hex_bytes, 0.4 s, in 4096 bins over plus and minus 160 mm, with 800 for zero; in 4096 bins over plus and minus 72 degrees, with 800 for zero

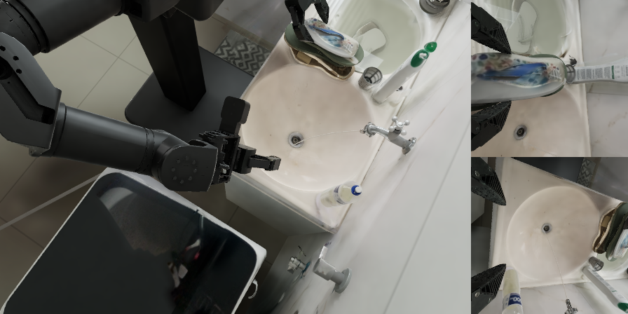R 72 796 228, 47 84 29, 85 -34 -40, 95. L 284 885 653, 58 73 -36, -58 5 -82, 79. Camera 996, 1 96 26, 100 -1 0

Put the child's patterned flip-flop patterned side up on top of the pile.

8008008008008008000007CB7FA8378068007FE496
